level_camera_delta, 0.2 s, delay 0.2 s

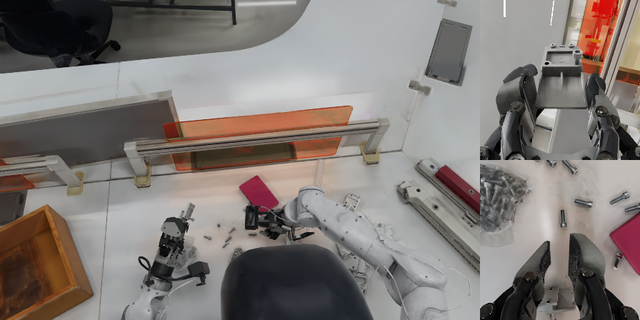R 49 1186 417, -54 84 3, 7 1 100, 19. L -182 977 362, 34 -26 90, 18 96 21, 48. Camera 1257, -2 87 50, 100 2 0

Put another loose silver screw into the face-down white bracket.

R499517505500495490501 L500500500500500500456
